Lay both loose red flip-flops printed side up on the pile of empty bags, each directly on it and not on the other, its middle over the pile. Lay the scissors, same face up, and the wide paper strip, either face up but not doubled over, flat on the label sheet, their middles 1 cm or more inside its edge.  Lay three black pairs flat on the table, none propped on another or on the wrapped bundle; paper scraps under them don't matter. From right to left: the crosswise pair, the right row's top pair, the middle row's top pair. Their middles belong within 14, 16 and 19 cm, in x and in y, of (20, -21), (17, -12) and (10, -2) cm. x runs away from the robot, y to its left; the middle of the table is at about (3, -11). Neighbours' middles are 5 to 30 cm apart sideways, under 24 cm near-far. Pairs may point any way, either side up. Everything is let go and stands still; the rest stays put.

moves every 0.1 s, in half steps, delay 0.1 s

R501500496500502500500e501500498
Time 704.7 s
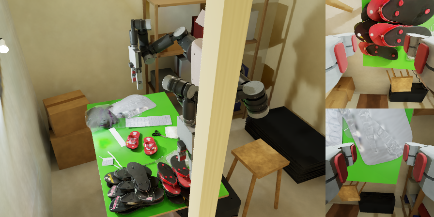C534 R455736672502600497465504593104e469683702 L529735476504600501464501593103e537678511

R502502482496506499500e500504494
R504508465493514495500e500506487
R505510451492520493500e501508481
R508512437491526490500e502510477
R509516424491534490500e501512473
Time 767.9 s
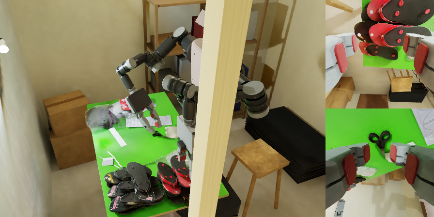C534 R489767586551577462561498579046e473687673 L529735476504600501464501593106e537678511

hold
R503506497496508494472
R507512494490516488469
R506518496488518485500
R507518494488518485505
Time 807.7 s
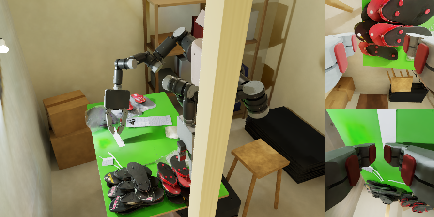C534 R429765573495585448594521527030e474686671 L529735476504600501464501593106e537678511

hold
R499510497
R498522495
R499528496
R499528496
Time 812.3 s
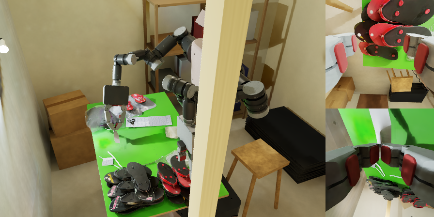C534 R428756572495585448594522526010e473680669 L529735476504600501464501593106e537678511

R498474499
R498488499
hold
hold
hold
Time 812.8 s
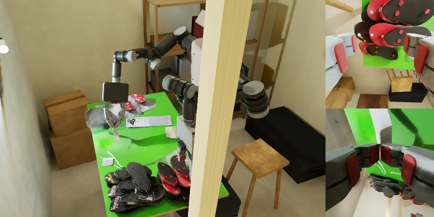C534 R428752571495585448594522526010e473678669 L529735476504600501464501593106e537678511

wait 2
R506498500502498501500e501498498
R523496502503490503500e501500498
R542496507508480507500e501504498
R561494514513470511500e501502496
R577494522516462514500e502504494
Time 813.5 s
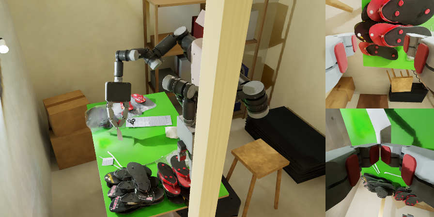C534 R436751573497588453588524540010e473679668 L529735476504600501464501593106e537678511

R586494534519456518500e504508495
R588496545522450521500e505508493
R586498557523446523500e505508493
R581496570525444524500e504510495
R570494577525444526500e505510493
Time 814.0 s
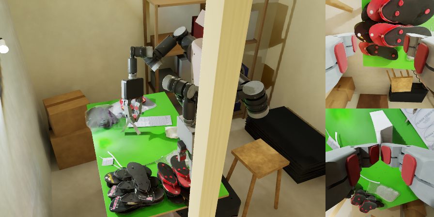C534 R459751587498596472555524580010e474681667 L529735476504600501464501593106e537678511

R558492579525446526500e504512495
R543490580523448525500e504510495
R530488575520450527500e503512497
R519486569518456526500e505512498
R510484559514462520500e503510497
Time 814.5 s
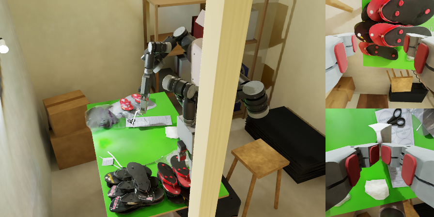C534 R470748608483598489507513599010e475683665 L529735476504600501464501593106e537678511

R502486546511470517500e503508499
R499490532508478514500e503506497
R500492517505486508500e503502497
R501496504e501500498
R500500500
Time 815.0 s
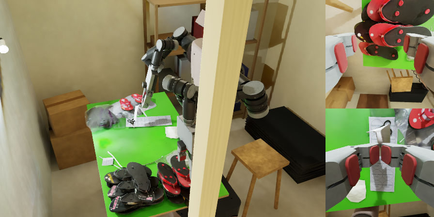C534 R470745616475596492489506599010e476685665 L529735476504600501464501593106e537678511

hold
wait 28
R511514506501500492500e498508510
R539546516502500471500e496524528
R571572522502502448500e495542547
R594576517499506434500e497552561
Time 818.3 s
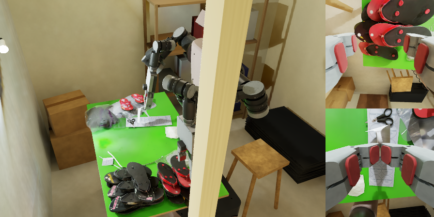C534 R478754618495600492489507599010e475689670 L529735476504600501464501593106e537678511

R594558505491508433500e502552565
R574534495486510444500e507546558
R543514492490510464500e505528538
R517504495497506486500e503512516
hold
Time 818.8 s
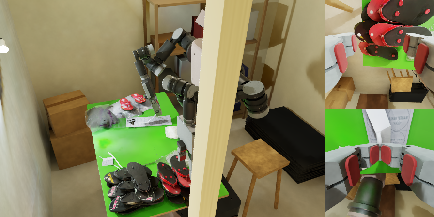C534 R495762618534592484500517599010e476698681 L529735476504600501464501593106e537678511

hold
hold
hold
R500512500
R501524498
R501528498498498499500
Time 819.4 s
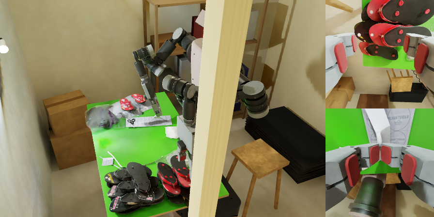C534 R495764617535592484500517598010e476700682 L529735476504600501464501593106e537678511

R501528498
R500528500
R501526498
R500516500
R500504500499500502537
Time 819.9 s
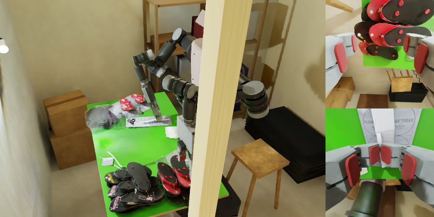C534 R495770617535592483500518598010e478703683 L529735476504600501464501593106e537678511

R500500500499500502537
R500500500500500500513
hold
hold
hold
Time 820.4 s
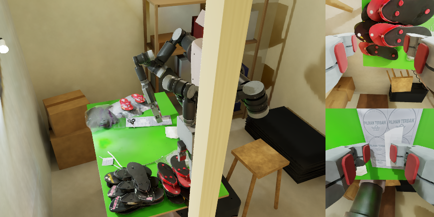C534 R495771617534592483499518598046e478703684 L529735476504600501464501593106e537678511

hold
hold
hold
hold
hold
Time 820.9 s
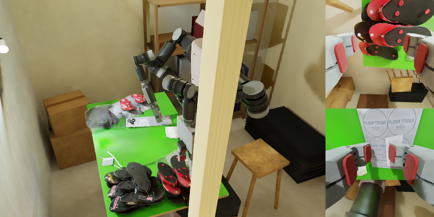C534 R495771617534592483499518598045e478703684 L529735476504600501464501593106e537678511

hold
hold
hold
hold
hold
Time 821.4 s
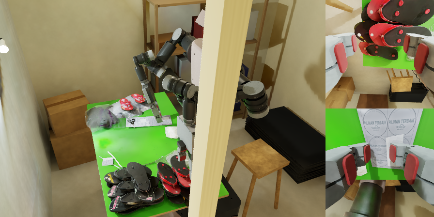C534 R495771617534592483499518598047e478703684 L529735476504600501464501593106e537678511

hold
hold
hold
hold
hold
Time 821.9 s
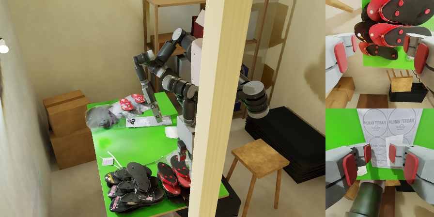C534 R495771617534592483499518598043e478703684 L529735476504600501464501593106e537678511

hold
hold
hold
hold
hold
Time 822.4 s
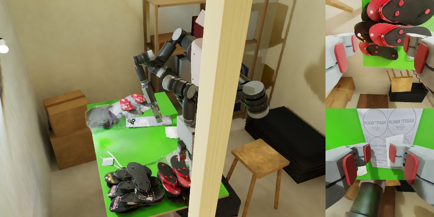C534 R495771617534592483499518598048e478703684 L529735476504600501464501593106e537678511

hold
hold
hold
hold
hold
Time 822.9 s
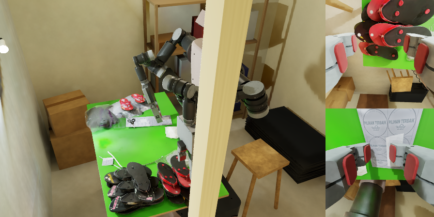C534 R495771617534592483499518598043e478703684 L529735476504600501464501593106e537678511

hold
hold
hold
hold
R500500500500500500505
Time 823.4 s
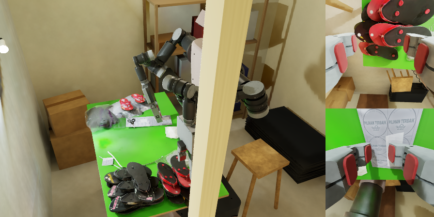C534 R495771617534592483499518598048e478703684 L529735476504600501464501593106e537678511

hold
hold
hold
hold
hold
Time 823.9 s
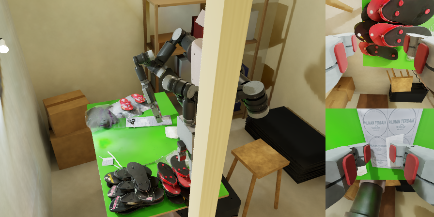C534 R495771617534592483499518598045e478703683 L529735476504600501464501593106e537678511

hold
R500488500
R499476502
R497472501
R496474501
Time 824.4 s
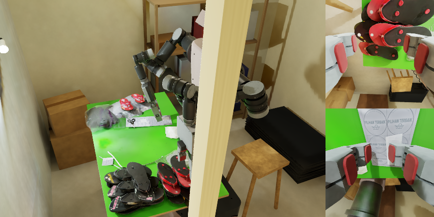C534 R494767617534592483499518598046e477701683 L529735476504600501464501593106e537678511

R496472499
R498472499
R497472501
R497474501
R498484499
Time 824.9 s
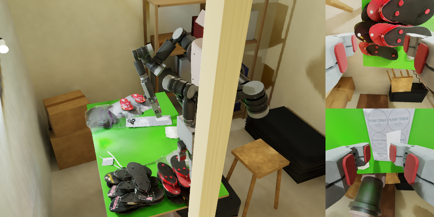C534 R494760617534592483499518598047e475698682 L529735476504600501464501593106e537678511

R498496499
hold
hold
hold
hold
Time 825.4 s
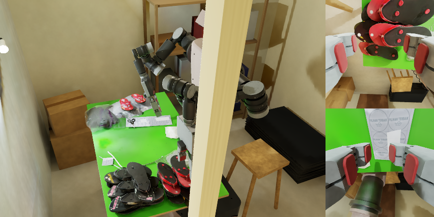C534 R494760617534592483499518598043e475697681 L529735476504600501464501593106e537678511

hold
hold
hold
hold
hold
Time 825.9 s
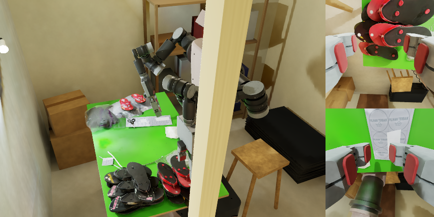C534 R494760617534592483499518598048e475697681 L529735476504600501464501593106e537678511

hold
hold
hold
hold
hold
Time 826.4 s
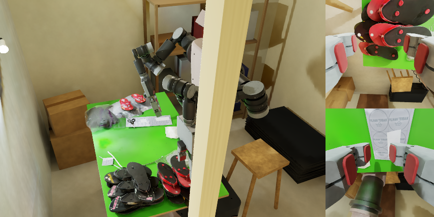C534 R494760617534592483499518598043e475697681 L529735476504600501464501593106e537678511

hold
hold
hold
hold
hold
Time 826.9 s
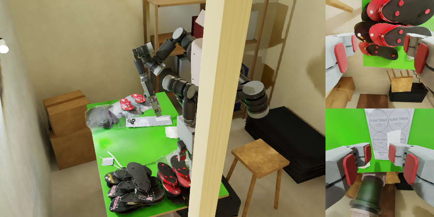C534 R494760617534592483499518598048e475697681 L529735476504600501464501593106e537678511

hold
hold
hold
hold
hold
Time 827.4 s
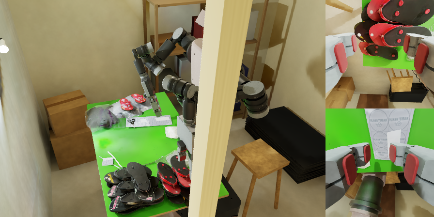C534 R494760617534592483499518598044e475697681 L529735476504600501464501593106e537678511

hold
hold
hold
hold
hold
